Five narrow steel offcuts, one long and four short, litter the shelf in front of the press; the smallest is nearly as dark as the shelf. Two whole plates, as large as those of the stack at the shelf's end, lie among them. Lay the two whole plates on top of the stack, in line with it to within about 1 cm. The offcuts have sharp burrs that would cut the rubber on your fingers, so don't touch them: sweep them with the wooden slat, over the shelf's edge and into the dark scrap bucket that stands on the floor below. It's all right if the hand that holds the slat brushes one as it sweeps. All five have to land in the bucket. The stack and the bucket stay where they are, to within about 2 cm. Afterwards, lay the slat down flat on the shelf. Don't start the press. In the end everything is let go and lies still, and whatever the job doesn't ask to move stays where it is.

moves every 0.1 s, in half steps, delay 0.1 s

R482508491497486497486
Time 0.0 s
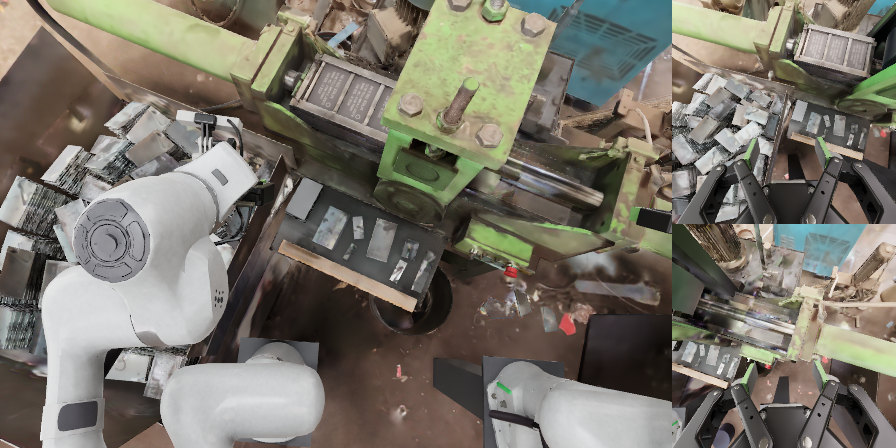C576 R637652291502589546600502491087e611607144 L459651306506587549599500489088e461609154

R461516482495472497486
R441522472491458494487
R426524466491452494500
R419522463493448496500
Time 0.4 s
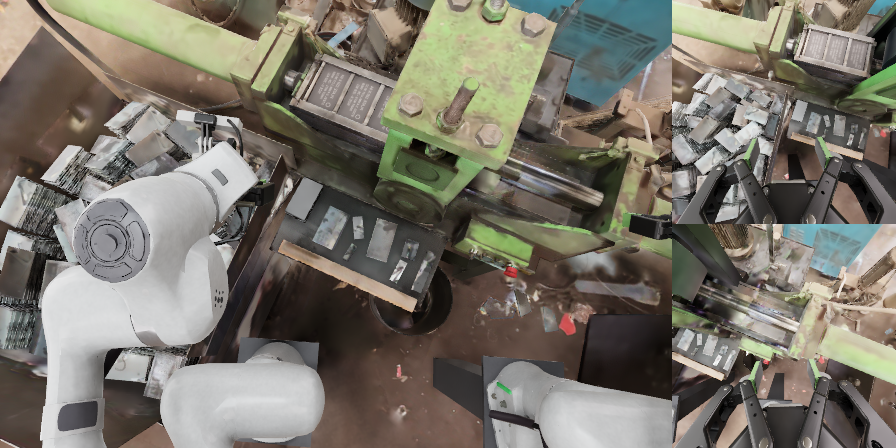C576 R632656289499591542600498506073e615607144 L459651306506587549599500489088e461609154

R418522458495446497500
R417520454495444497500
R417520452495444497500
R420520450495446497500
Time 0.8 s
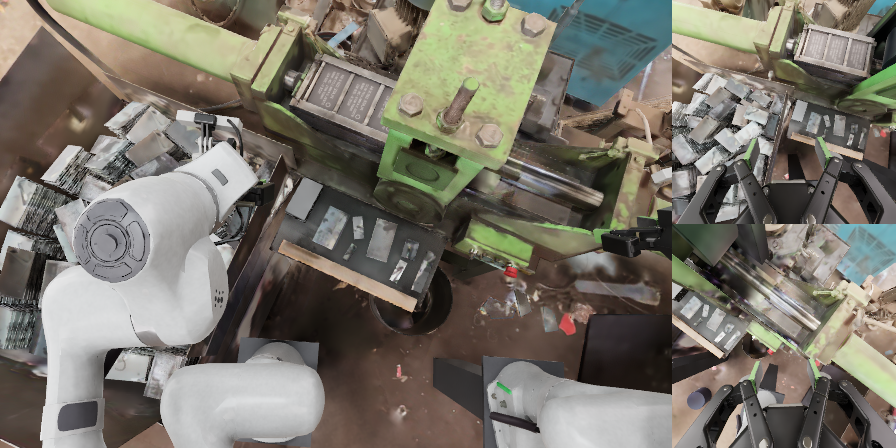C576 R623659286493593536596496529073e621608143 L459651306506587549599500489088e461609154

R420520450495446497500
R421522453495446497500
R421522453494446499500
R421522455494446499500
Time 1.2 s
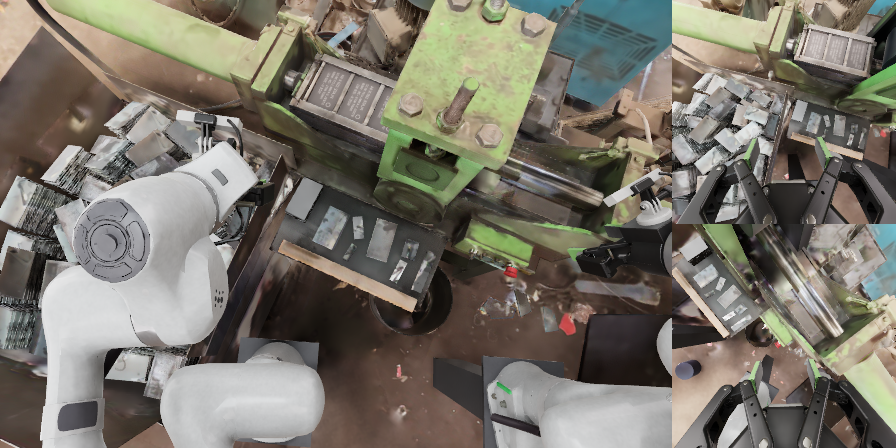C576 R612664281488595528584495554073e629610143 L459651306506587549599500489088e461609154

R420524457494444499500
R420524459494444499500
R419528463494444499500
R420530467492446498500
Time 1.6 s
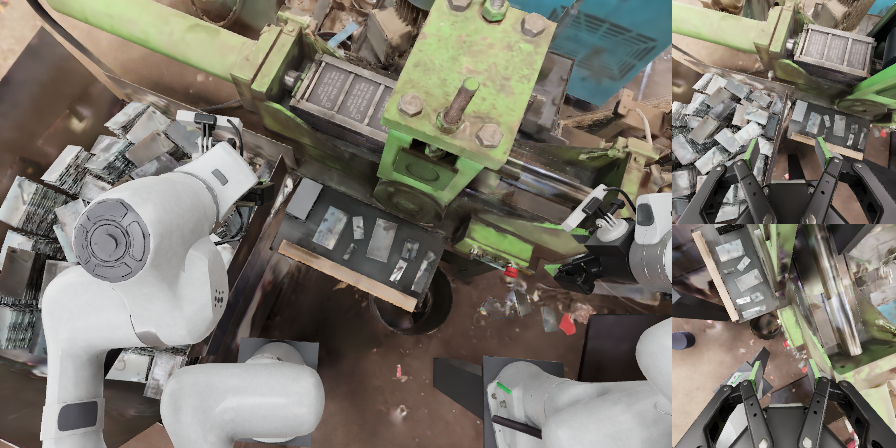C576 R601669275485597520564494577073e638610145 L459651306506587549599500489088e461609154

R421534471492446498500
R421540480491446496500
R422542488491446496500
R420548498491446494500
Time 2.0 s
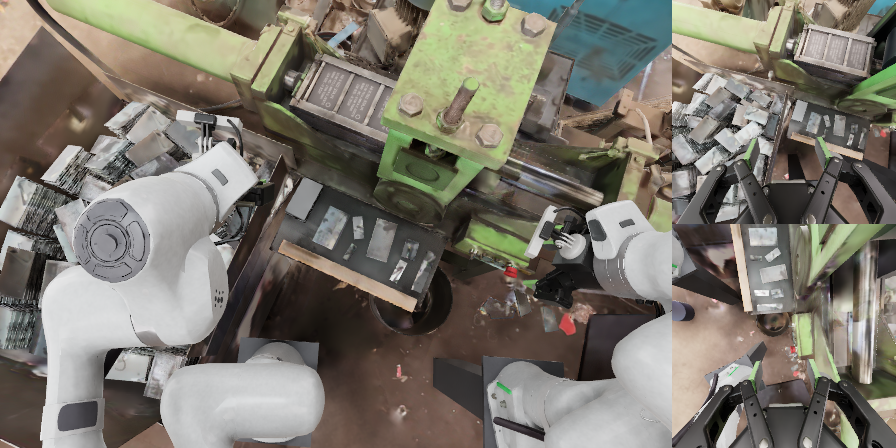C576 R592673272484598514544494590073e644608150 L459651306506587549599500489088e461609154

R420550504493446494500
R421554511493446494500
R422556513493446494500
R425560520496446493500
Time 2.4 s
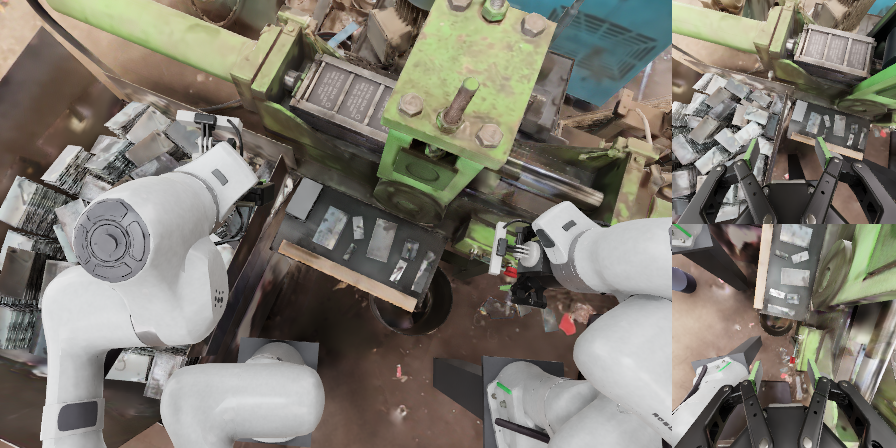C576 R580682271485599507514495599073e647599163 L459651306506587549599500489088e461609154

R426560524496448493500
R427562533498448493500
R429562542498448491500
R449544537498462493500
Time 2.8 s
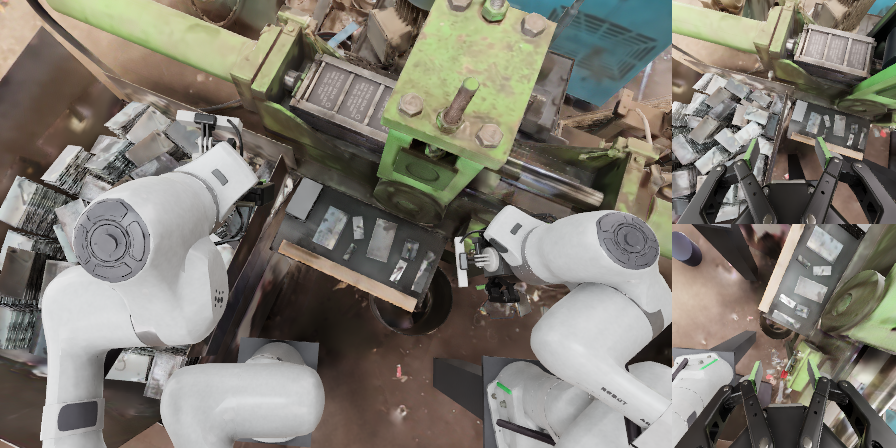C576 R571690273486599504490495599073e644591175 L459651306506587549599500489088e461609154

R450546541498462491500
R447548544500458492500
R457536539502466492500
R453546539502464492500
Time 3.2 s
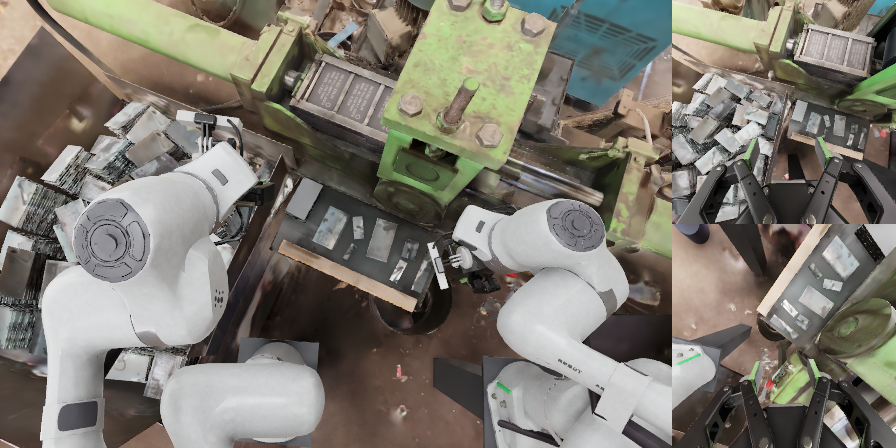C576 R564698277489599501471495596073e637585188 L459651306506587549599500489088e461609154

R448552542504458491500
R457540539504466493500
R454548542502464492500
R449554545502458490500
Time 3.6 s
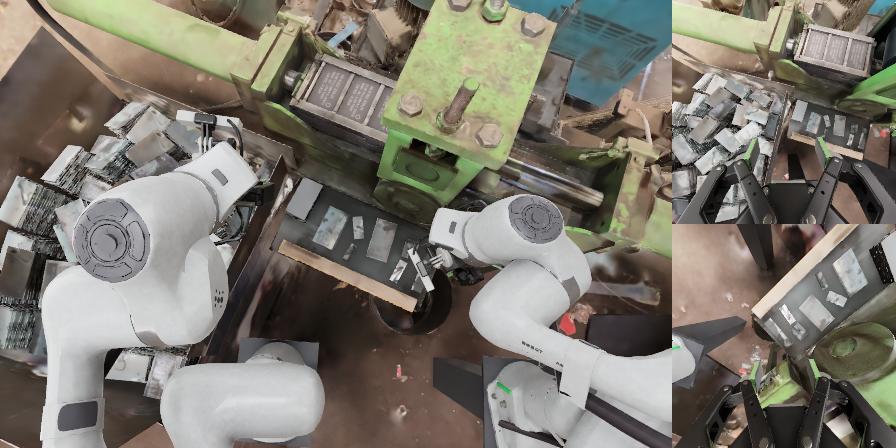C576 R558705281491600501454495589073e628582199 L459651306506587549599500489088e461609154

R457542539504466493500
R450550541504464493500
R445556544504460493500
R455544538501468494500
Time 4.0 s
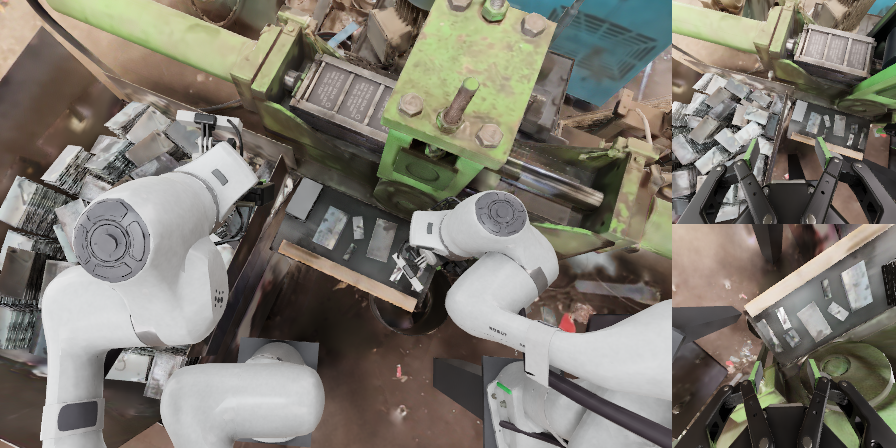C576 R552713285494600502436495577073e617581209 L459651306506587549599500489088e461609154

R448550540502464492500
R441556543502460492500
R450544535501468496500
R445552536501466496500
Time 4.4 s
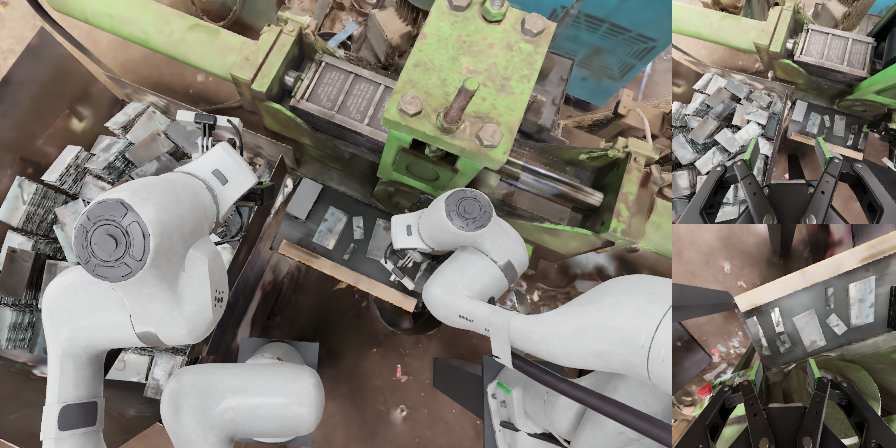C576 R547719289498600502424497565073e608582216 L459651306506587549599500489088e461609154

R443552535501466496500
R448546532501468496500
R449544530501472496500
R452538527500474498500
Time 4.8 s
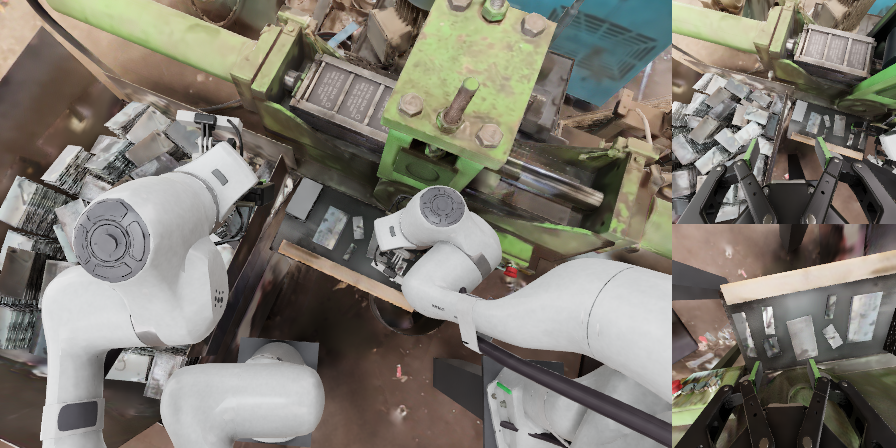C576 R542726293500600503414498552073e599585222 L459651306506587549599500489088e461609154

R455534523500478498500
R460528521500480500500
R464524518500484500500
R474516514500490500500
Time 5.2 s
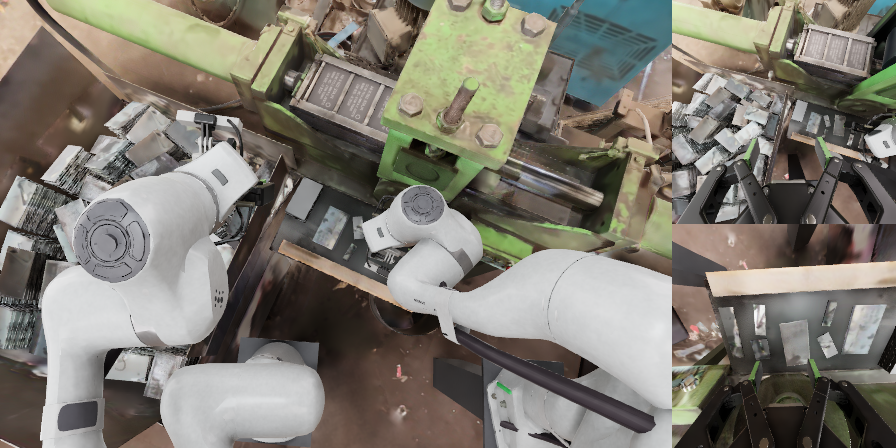C576 R537731296502600504409500541073e592587226 L459651306506587549599500489088e461609154

R476514512500492500500
R476512512500490500500
R476512514501490502500
R476514514502488500500
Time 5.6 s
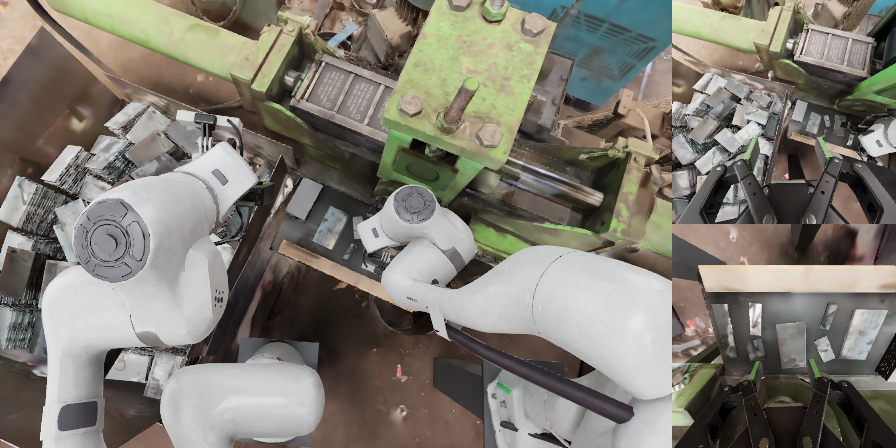C576 R535733297502600504407501537073e589589228 L459651306506587549599500489088e461609154

R478514513500490500500
R483512510500494500500
R485508511
R487504509
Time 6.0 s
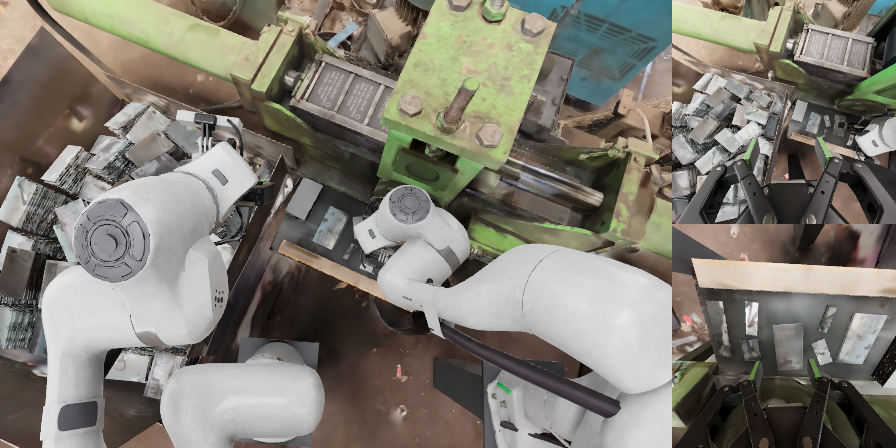C576 R534734298503600504406501533073e588590229 L459651306506587549599500489088e461609154

R488502507
R488500507
R490500508
R490502506
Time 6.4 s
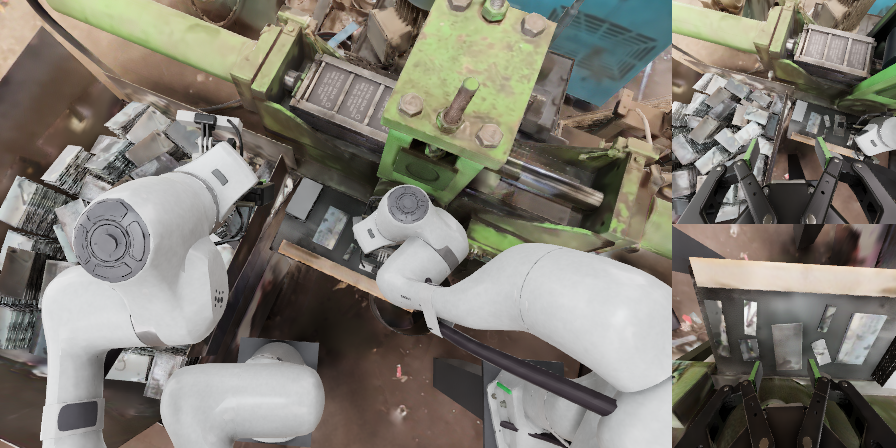C576 R533734298502600504406501533073e587590230 L459651306506587549599500489088e461609154

R495502505
R498504501
R498502501
hold
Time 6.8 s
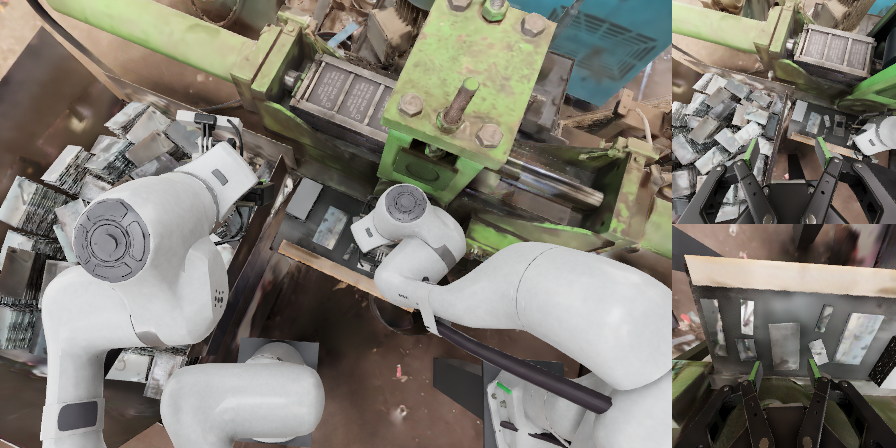C576 R532735299502600504405501532073e586591230 L459651306506587549599500489088e461609154

hold
hold
hold
hold
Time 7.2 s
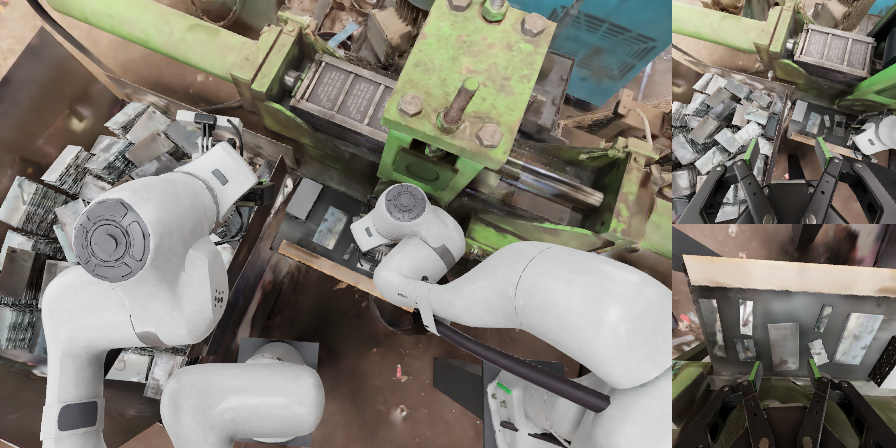C576 R532735299502600504405500533073e586591230 L459651306506587549599500489088e461609154

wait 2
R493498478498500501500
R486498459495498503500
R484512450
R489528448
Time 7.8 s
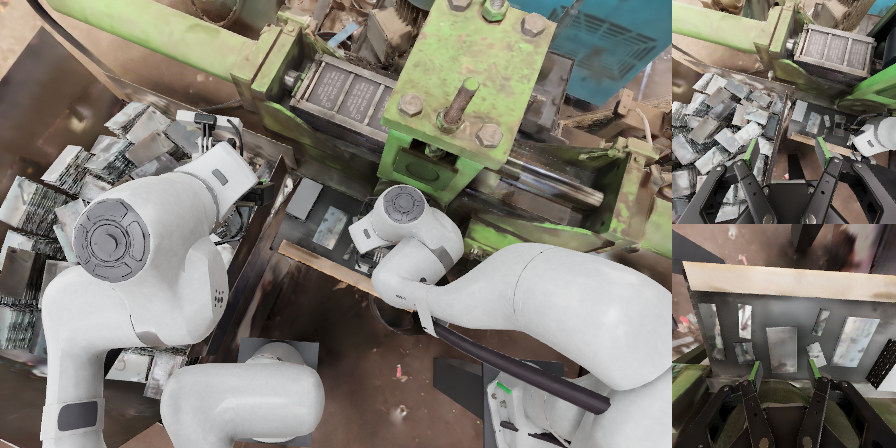C576 R530735297501600503405500532073e586591230 L459651306506587549599500489088e461609154

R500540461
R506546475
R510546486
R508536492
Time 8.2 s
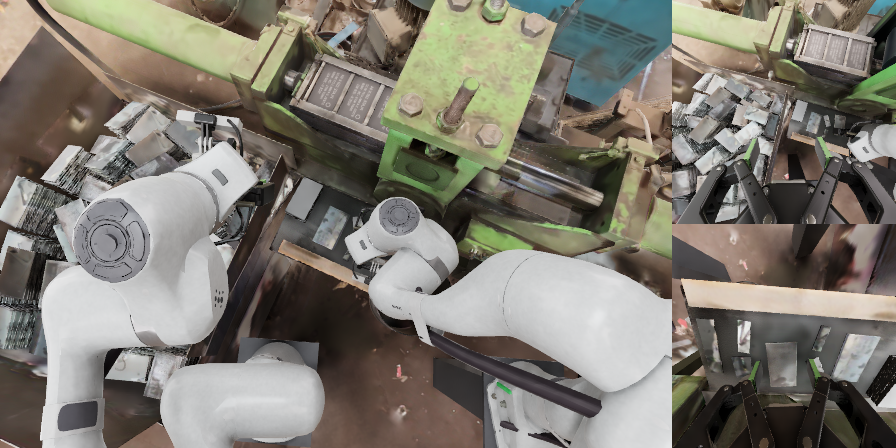C576 R528740292500600502405500531073e584592231 L459651306506587549599500489088e461609154

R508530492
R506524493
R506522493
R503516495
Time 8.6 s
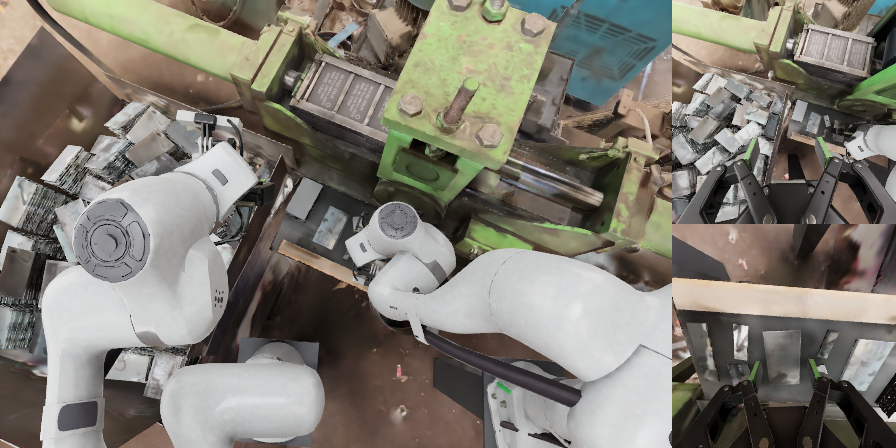C576 R529744291501600502405500531073e581594232 L459651306506587549599500489088e461609154

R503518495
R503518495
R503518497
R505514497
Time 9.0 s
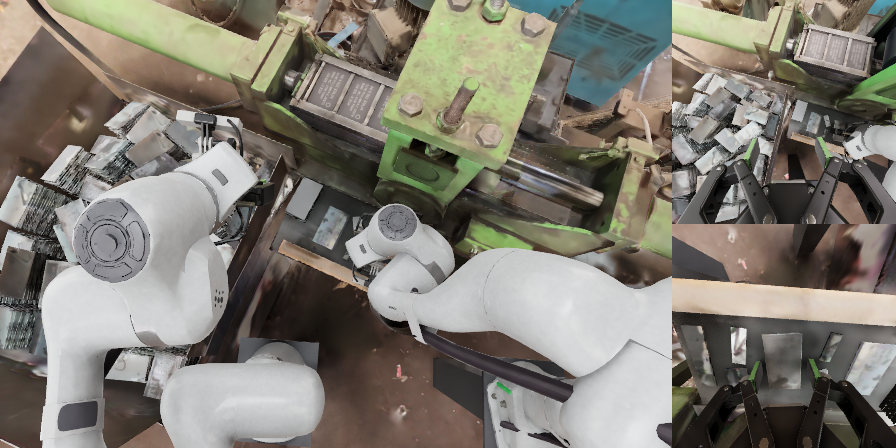C576 R529747291501600502405500531073e580595233 L459651306506587549599500489088e461609154

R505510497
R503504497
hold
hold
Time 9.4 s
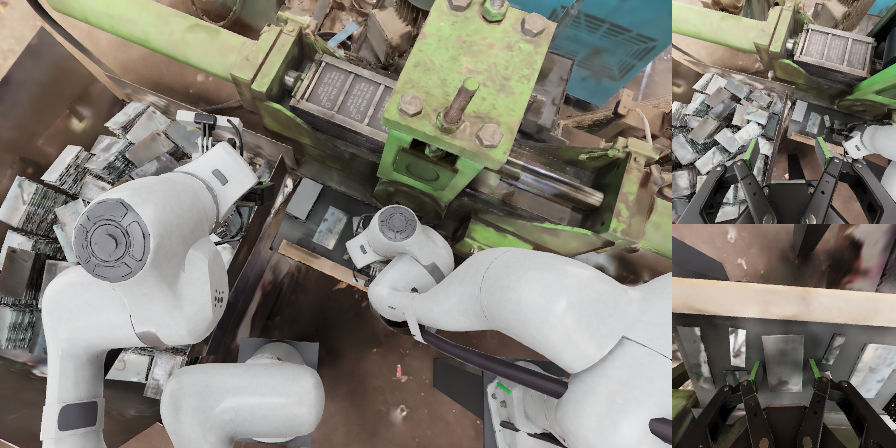C576 R529748291501600502405500531073e580595234 L459651306506587549599500489088e461609154

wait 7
R503502497
R503500497498502500474
R503498497498502500474
R500500500500500500475
R500500500500500500491
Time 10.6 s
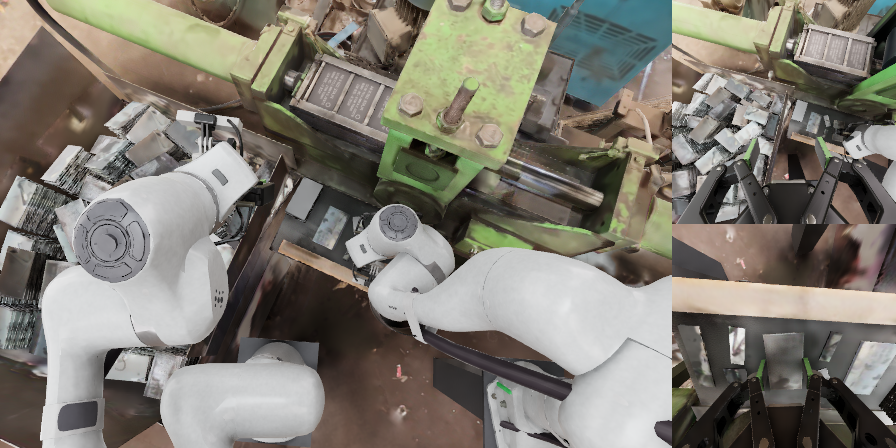C576 R529746291500600502405499532057e580595233 L459651306506587549599500489088e461609154

R500500502500500500491
R500500502500500500491
R500474500
R500448498
R483420510498502500490
R465390522499504498490
R444400539499506498490
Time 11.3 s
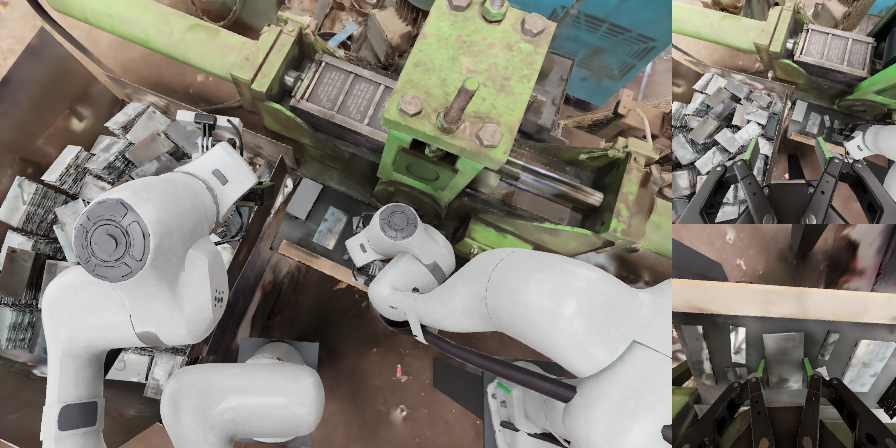C576 R527742292500600502406499533057e581594233 L459651306506587549599500489088e461609154

R427420551500506498490
R423450557
R421476560501506496490
R417492565500506494490
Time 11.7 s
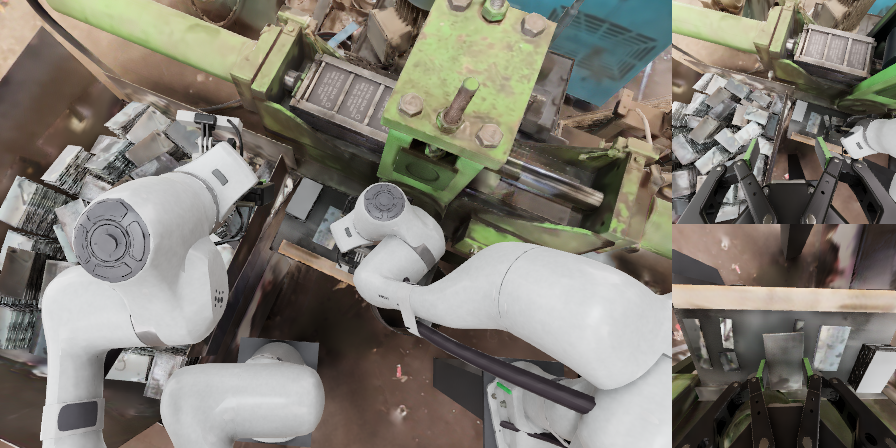C576 R517732298498600502407498536057e582594232 L459651306506587549599500489088e461609154

R416502569500506494490
R413504575500506494490
R410502576499506496490
R410498576499506496490
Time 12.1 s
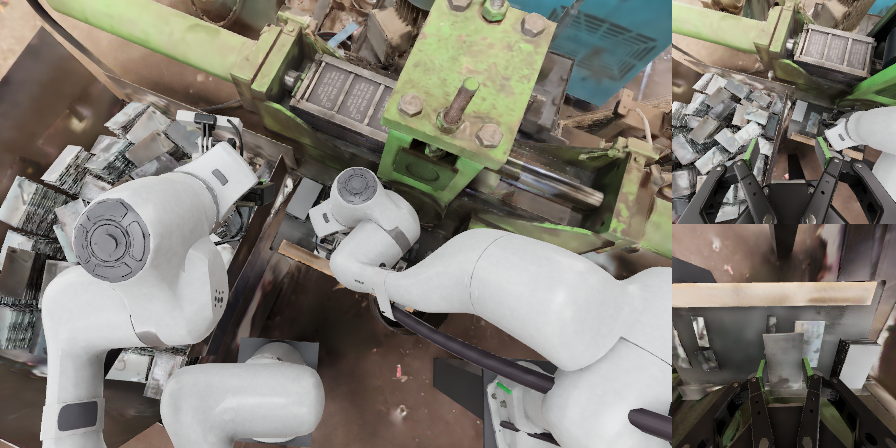C576 R508733304499600502408498539057e576599236 L459651306506587549599500489088e461609154

R410496576499508496490
R408494576501508496490
R411494574501508496490
R414494571501506496490
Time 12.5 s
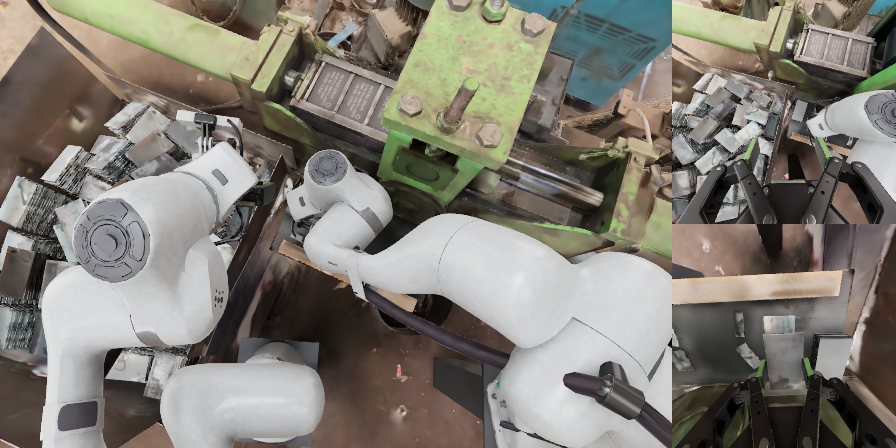C576 R494734314499600502410499543057e569608242 L459651306506587549599500489088e461609154

R423494565499506496490
R433492559
R448490551
R458496543
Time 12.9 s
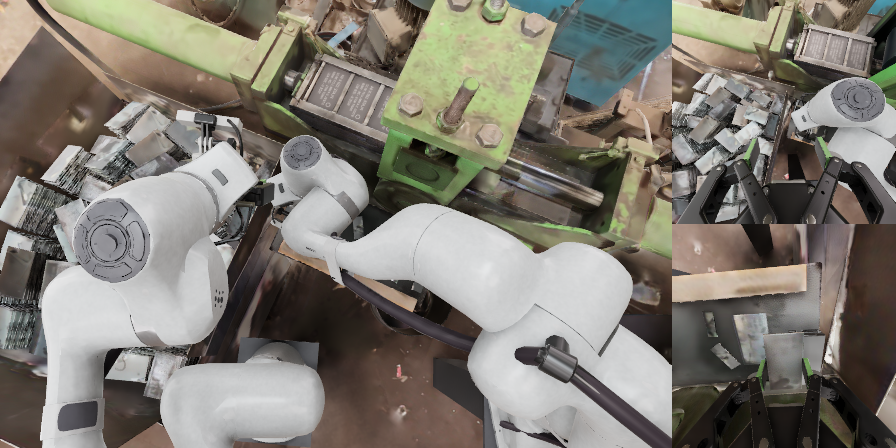C576 R485735320500600501411499545057e564616246 L459651306506587549599500489088e461609154

R466502535500502498490
R472504530
R477504525
R480498522
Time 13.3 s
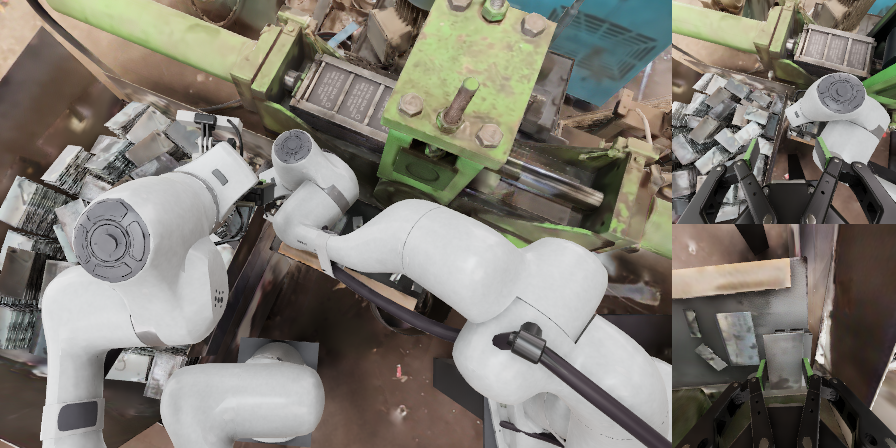C576 R482737323499600502411499546057e562620248 L459651306506587549599500489088e461609154

R485496519
R488498515
R492500514
R493500513
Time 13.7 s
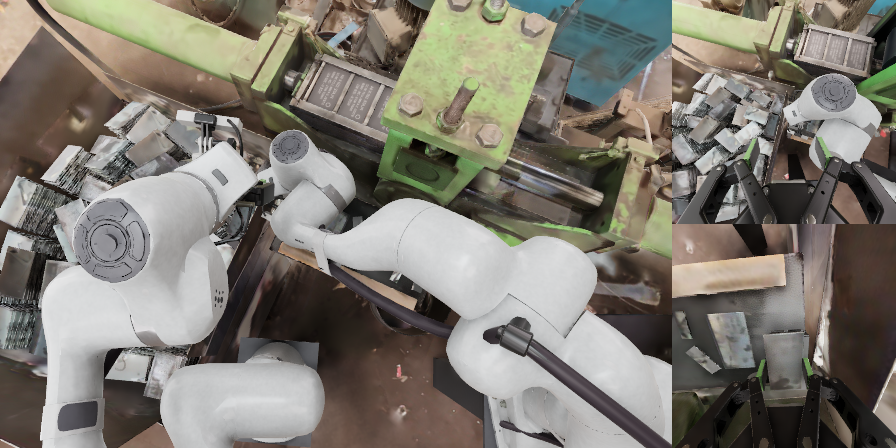C576 R481739324499600502411499546057e560623249 L459651306506587549599500489088e461609154

R493500513
R493498513
R493498513
R493498513
R493498513
R495498511
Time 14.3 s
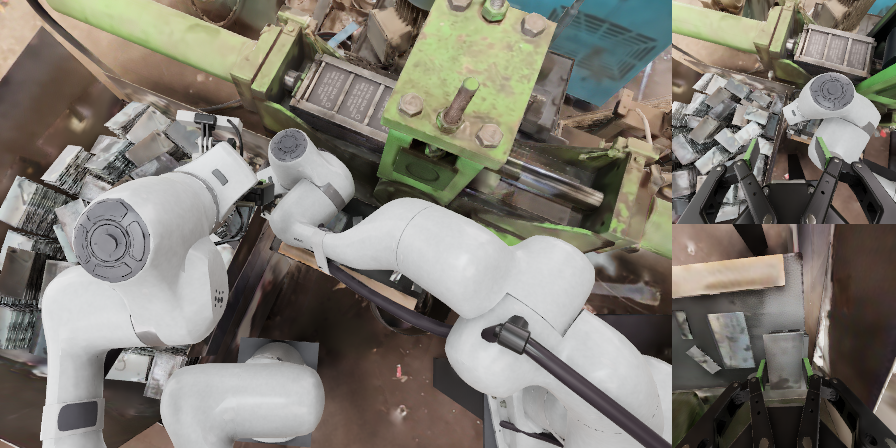C576 R480739324500600501411500546057e560624249 L459651306506587549599500489088e461609154

R496498509
R499498506
R501498504
R503498503
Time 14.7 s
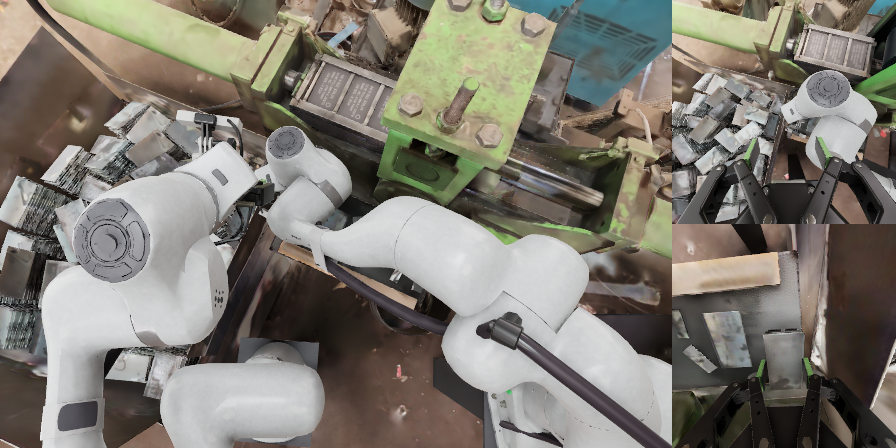C576 R479739325500600501411500546057e560625250 L459651306506587549599500489088e461609154

R504498501
R504498501
R504498501
R504498501
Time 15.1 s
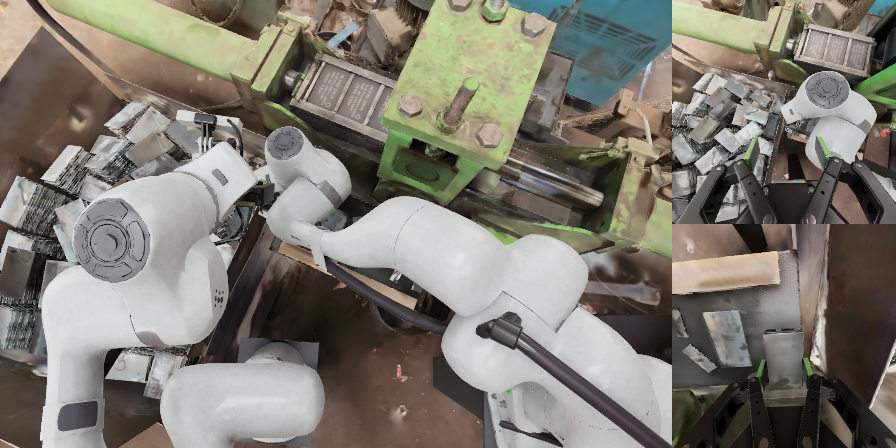C576 R479739325500600501411500546057e560625250 L459651306506587549599500489088e461609154

R504498501
R504498501
R504498501
R504498501
R504498499500502500516
R502496499500502500516
R502494499500502500516
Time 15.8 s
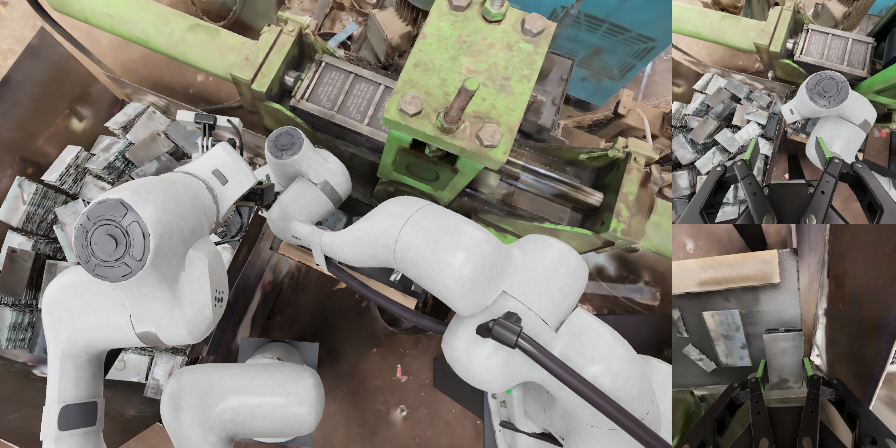C576 R480739326501600502411500546067e560625250 L459651306506587549599500489088e461609154

R501494496500500500506
R508474486
R514454477
R535458453
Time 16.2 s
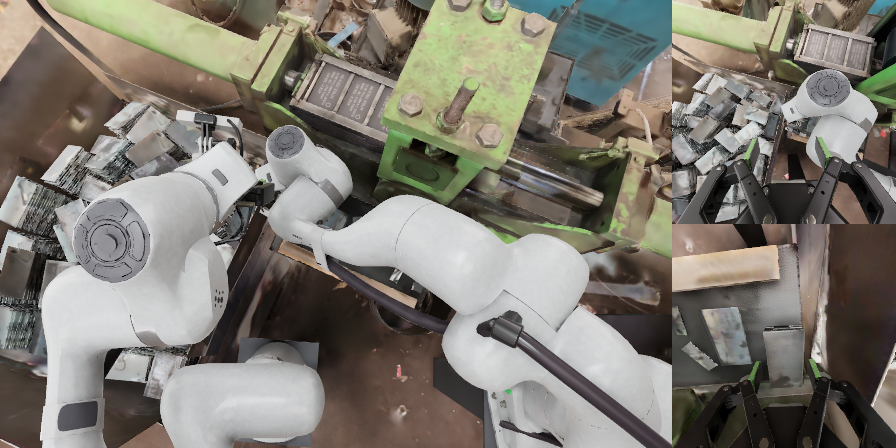C576 R480738327501600502412500547073e560624250 L459651306506587549599500489088e461609154

R557470432
R571484417498498500500
R564490421
R559492424
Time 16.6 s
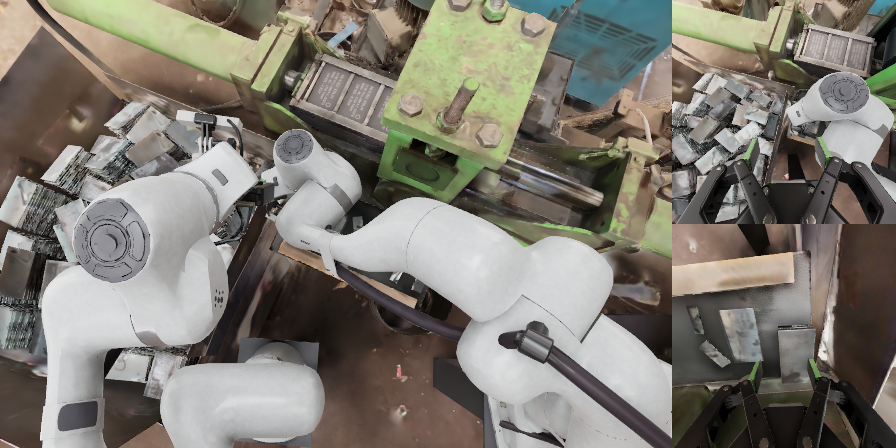C576 R485736322501600502411500546073e563618248 L459651306506587549599500489088e461609154

R550492432
R545492439
R539492446500498500500
R535490451
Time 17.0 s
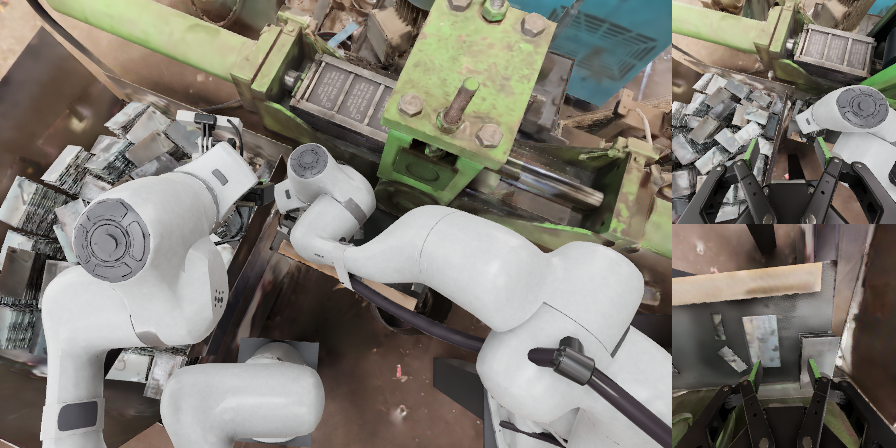C576 R491737316501600502411500546073e566612245 L459651306506587549599500489088e461609154

R527488459
R524488463
R522488464
R522488464
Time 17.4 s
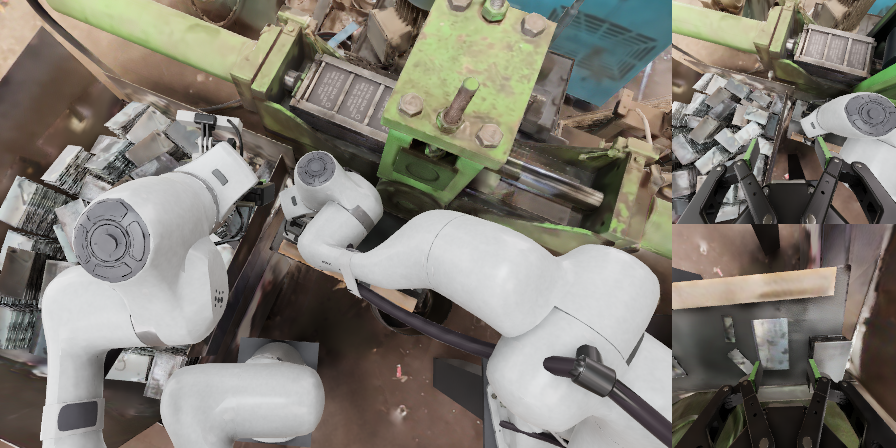C576 R494737313501600502411500545073e568609243 L459651306506587549599500489088e461609154

R522488464
R521488466
R516486471
R513486474
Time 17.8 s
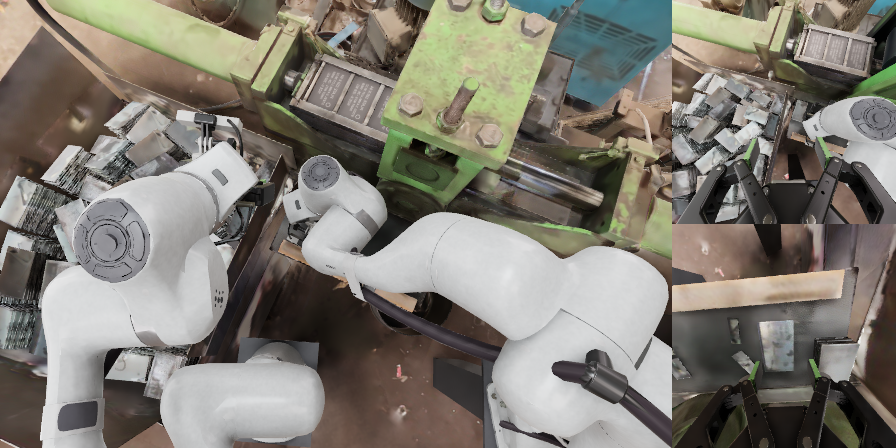C576 R496738311501600502411501545073e569608243 L459651306506587549599500489088e461609154

R510486478
R507486479
R507486479
R507486479
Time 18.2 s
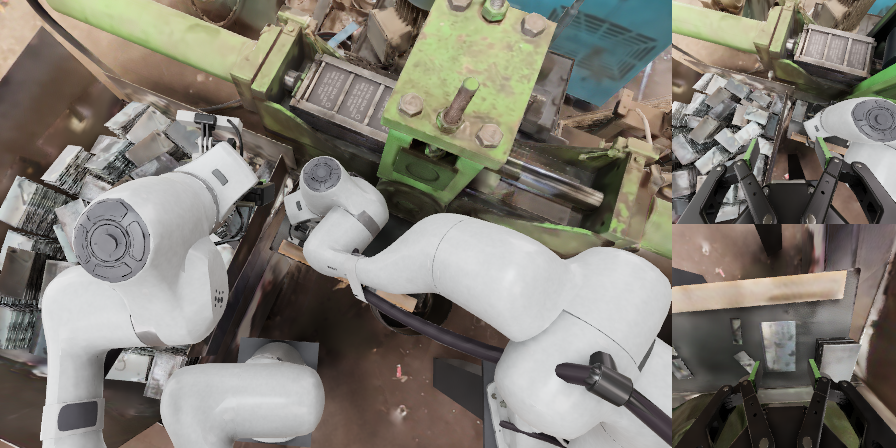C576 R497737310501600502411500545073e569607242 L459651306506587549599500489088e461609154

R507488481
R508490486
R506494493
hold
